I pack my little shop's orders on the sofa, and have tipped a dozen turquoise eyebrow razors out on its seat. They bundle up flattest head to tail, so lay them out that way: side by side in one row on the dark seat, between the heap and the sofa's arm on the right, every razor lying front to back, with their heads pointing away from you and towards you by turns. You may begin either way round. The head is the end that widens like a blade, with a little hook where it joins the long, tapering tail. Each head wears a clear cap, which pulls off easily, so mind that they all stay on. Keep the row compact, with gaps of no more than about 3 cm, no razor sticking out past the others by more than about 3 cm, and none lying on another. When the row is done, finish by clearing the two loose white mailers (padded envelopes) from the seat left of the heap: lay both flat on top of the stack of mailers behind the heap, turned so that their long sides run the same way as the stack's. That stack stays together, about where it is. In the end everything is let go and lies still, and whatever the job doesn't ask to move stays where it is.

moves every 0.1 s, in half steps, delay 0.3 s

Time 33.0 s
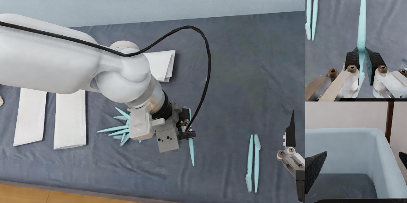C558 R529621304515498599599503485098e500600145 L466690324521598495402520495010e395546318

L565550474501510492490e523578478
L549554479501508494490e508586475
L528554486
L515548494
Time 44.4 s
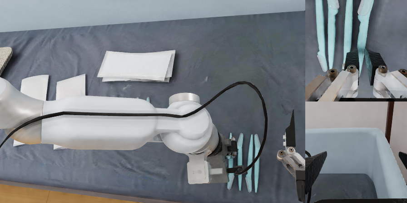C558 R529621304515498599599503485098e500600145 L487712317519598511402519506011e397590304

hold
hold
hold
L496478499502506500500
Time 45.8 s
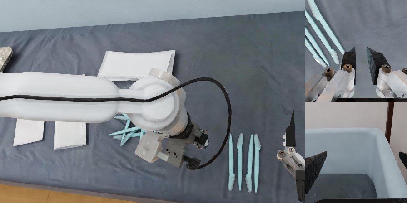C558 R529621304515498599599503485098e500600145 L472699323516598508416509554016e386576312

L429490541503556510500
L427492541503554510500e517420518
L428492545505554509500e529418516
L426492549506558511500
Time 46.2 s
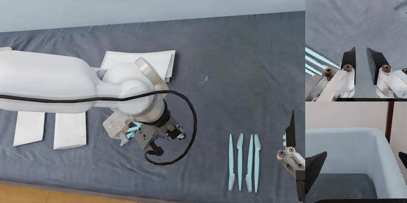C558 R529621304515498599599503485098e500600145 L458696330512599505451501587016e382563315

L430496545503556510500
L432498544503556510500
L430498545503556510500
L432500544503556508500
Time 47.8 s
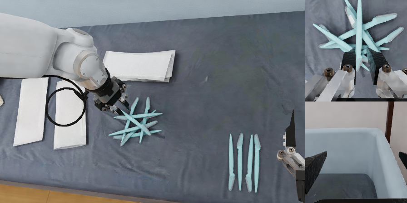C558 R529621304515498599599503485098e500600145 L419698353500600499568500574016e387546318

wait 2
L509520491
L518538483
L521550481
L517550489e501552494
L510540497e493546493
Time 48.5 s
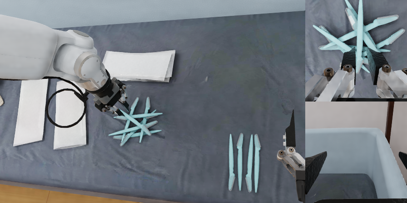C558 R529621304515498599599503485098e500600145 L419700352500600499567500574016e387548318

L506530497
L500514502
L502504500
L504500501
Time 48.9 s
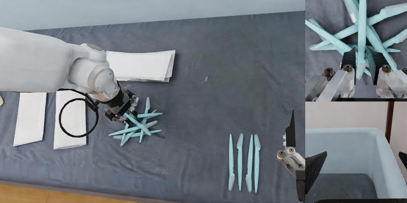C558 R529621304515498599599503485098e500600145 L422709350500600499568501574016e388556317

L504500499
L506500499
L506500499
L504500499
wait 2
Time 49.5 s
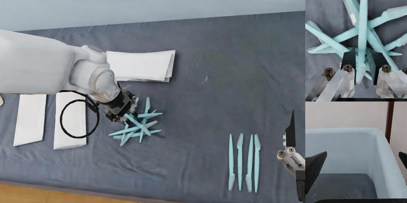C558 R529621304515498599599503485098e500600145 L421710350500600499567501574016e388558317

L502500500500500500484
L502502500500500500484
L500502500500500500490
L498500500500500500490
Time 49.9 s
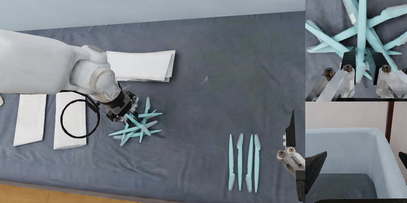C558 R529621304515498599599503485098e500600145 L422710350500600499567500574013e388558317

L502478500500496500490
L504456497502490500490
L514436498502472498490
L521432493500458498490
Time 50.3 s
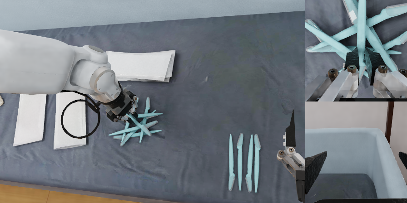C558 R529621304515498599599503485098e500600145 L422710350500600499567501574011e388557317

L529442490499450496490e453480497
L533452489499444496490e452494493
L534464485497440496490
L536470485497442496490
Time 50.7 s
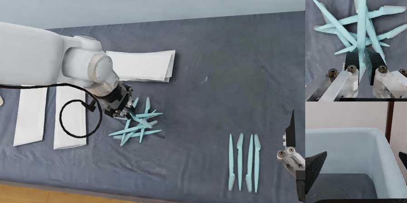C558 R529621304515498599599503485098e500600145 L425698349501600500548499588011e383550317

L534478483499442494490
L532482485499442494490
L532486481495442497490e489514495
L534486485495442497490e513490504
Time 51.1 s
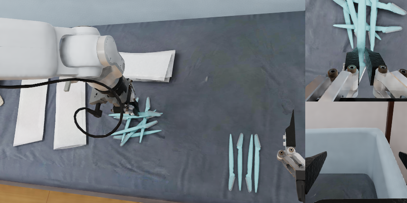C558 R529621304515498599599503485098e500600145 L431691347502600501506499600011e377550316

L531486489498444498490
L529486490500444498490
L531490487498444498490
L532494483495444497490e510502503
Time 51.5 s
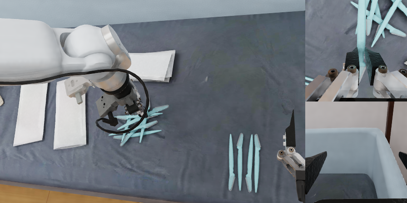C558 R529621304515498599599503485098e500600145 L438688344505600500462502592011e374553316

L531496487497444496490e517494504
L527494490498448498490
L523496491498460498490
L519498491498470498490
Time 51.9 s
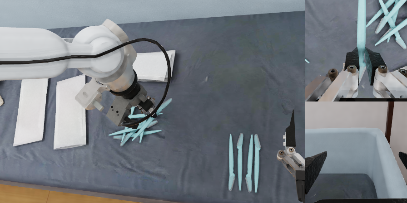C558 R529621304515498599599503485098e500600145 L444687341507600501426504567011e375554316

L511500492498486498490e508496503
L506500497e508492503
hold
L500498502
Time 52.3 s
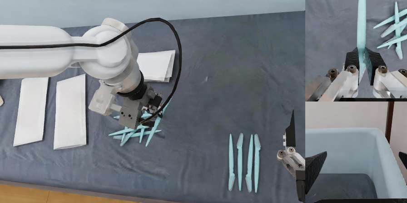C558 R529621304515498599599503485098e500600145 L448686340507600501411506545011e377555316

hold
L502496502
hold
hold
hold
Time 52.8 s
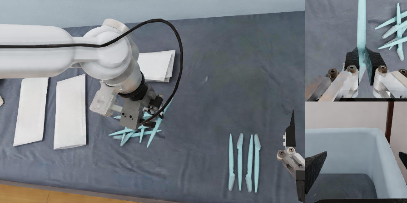C558 R529621304515498599599503485098e500600145 L448686340507600501411506545011e378554316

hold
L519504489500494498490
L537506478499490496490
L561514459499486494490
L573520449499482494490
L586532437497480492490
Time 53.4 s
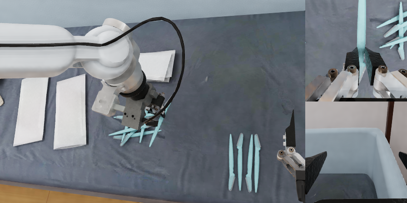C558 R529621304515498599599503485098e500600145 L450686339508600502409507542011e379555316

L592540436497480490490
L582550442497482492490e536582481
L574556451497482492490e532588473
L557562459495484495490
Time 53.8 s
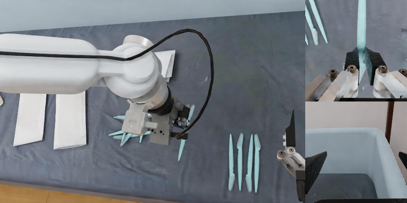C558 R529621304515498599599503485098e500600145 L466691330513599503405512528011e385562316

L542562470497490496490
L524556484500494498490
L511554490e510554472
L500544498e501550476
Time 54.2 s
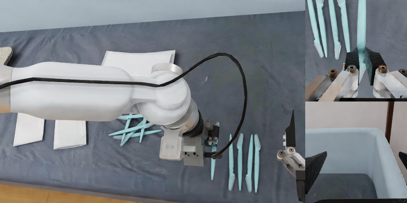C558 R529621304515498599599503485098e500600145 L480702321517598503403517517011e393577312

L499534494
L500516500
L500506500
hold
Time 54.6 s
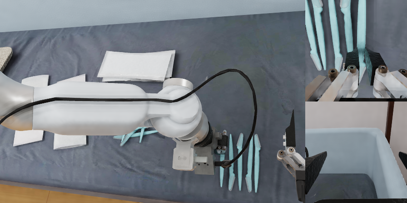C558 R529621304515498599599503485098e500600145 L482711319518598504403517516011e396585307

hold
L500502500498498500514
L500502500498498500507
hold
hold
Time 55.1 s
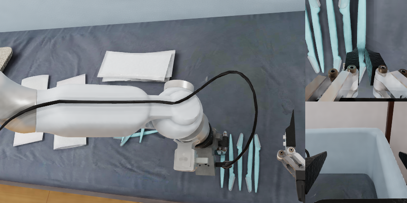C558 R529621304515498599599503485098e500600145 L482712319518598504403517516011e396586307

hold
hold
L494478499500504500500
L488456500502506500500
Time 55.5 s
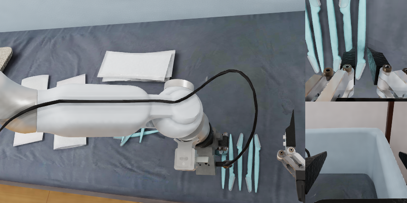C558 R529621304515498599599503485098e500600145 L482712319518598503403517515017e396586307

L464442519504522501500
L444440532507538505500
L420450550509548507500e442450519
L413460553509556507500e441450515
L407474556507554509500
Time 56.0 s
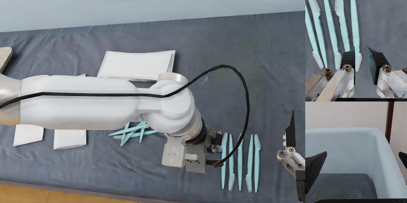C558 R529621304515498599599503485098e500600145 L477704320517599502405516527017e391580310

L407478558507556509500
L407486558505556509500
L403490558505556509500e494426517
L404494560505556509500e509420519
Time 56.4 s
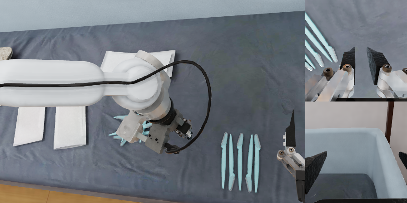C558 R529621304515498599599503485098e500600145 L461697330513599502424509564017e382569313

L400494565506556511500
L408498560503554510500
L412502559503554508500
L421506552503546508500e523468507
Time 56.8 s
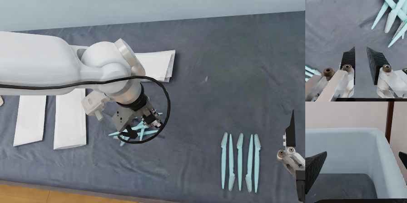C558 R529621304515498599599503485098e500600145 L442696340508600500457503590017e380557316

L430506545503538508500e521480505
L446506534503532506500
L458508528501524504500
L478504515501512504500
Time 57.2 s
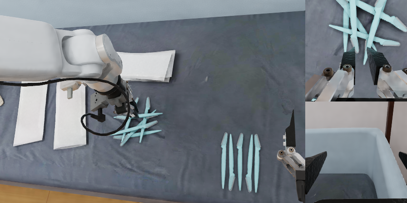C558 R529621304515498599599503485098e500600145 L428697349504600499489501599017e383550317

L491502507
hold
hold
hold
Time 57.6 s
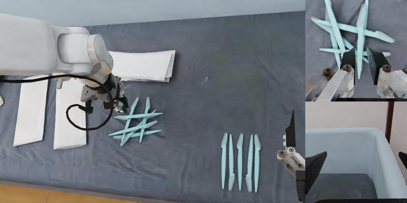C558 R529621304515498599599503485098e500600145 L420698355500600500507500600017e385549318

L510512501500500500506
L522522499500500500506
L530532498
L528538500
L516538500e503550493
L508536499e493548491
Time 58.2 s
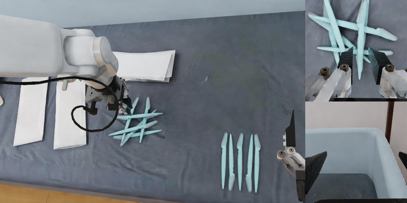C558 R529621304515498599599503485098e500600145 L422701355500600500507500600022e387552318

L502528500
L498520502
L500508502
hold
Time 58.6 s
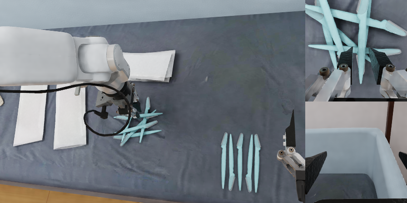C558 R529621304515498599599503485098e500600145 L425709355500600500507500600023e389560317

hold
hold
L502500500500500498477
L500502500500500500477
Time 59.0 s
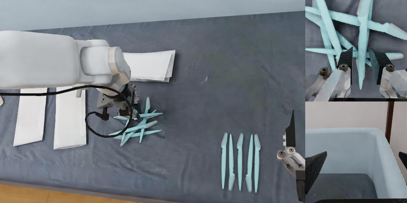C558 R529621304515498599599503485098e500600145 L425711355500600500507500600023e389562316

L498502500500498500487
L498500500500498500491
L502478500500496500491
L502454498500494500491
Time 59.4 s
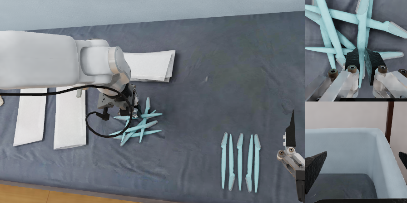C558 R529621304515498599599503485098e500600145 L425711355500600500507500600010e389562316

L517430493500478498491e458456504
L528420486499462496491e452456501
L543430476497450494491
L544442471497444494491
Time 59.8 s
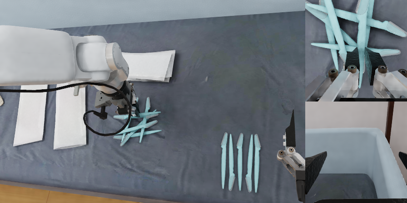C558 R529621304515498599599503485098e500600145 L425705354500600500501500600010e387558317

L548458467497442494491
L545470465495442495491e498486502
L545478465495442497491e510488503
L541480474498444500491
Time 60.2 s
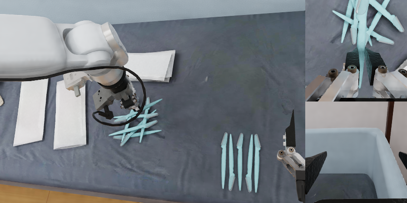C558 R529621304515498599599503485098e500600145 L433692350502600500463501593010e378553316

L546486469495446497491
L544492467493446497491
L533494475496456499491e519492503
L527496480498468498491e521486505
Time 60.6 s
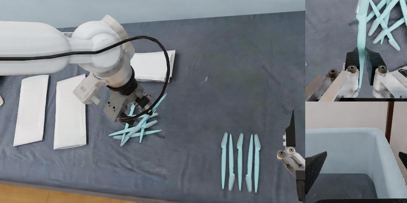C558 R529621304515498599599503485098e500600145 L441688343505600499427504568010e378553316

L511496490498486500490
L502498498
hold
hold
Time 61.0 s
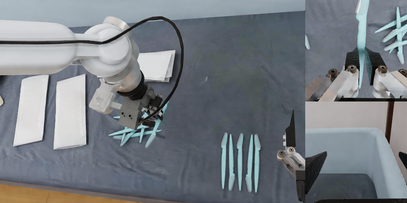C558 R529621304515498599599503485098e500600145 L448687339507600497410507544010e380553317

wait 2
L519502489502494500491
L535506477502490500491
L558514455500486498491
L569522448497482496491
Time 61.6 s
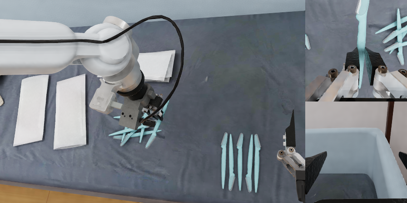C558 R529621304515498599599503485098e500600145 L448687339507600497410507542010e380553317

L578534438497480496491
L582542438500478498491
L574552441500480498490e536584481
L567556448497484496490e529590474
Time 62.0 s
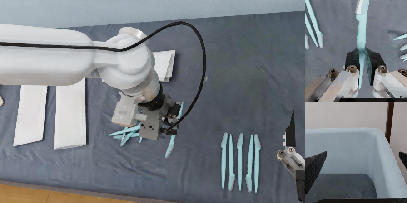C558 R529621304515498599599503485098e500600145 L459690331508600499405508531010e386558317

L549562459497486496490
L536560472500490498491
L520556485500494500490
L509550491e508556475
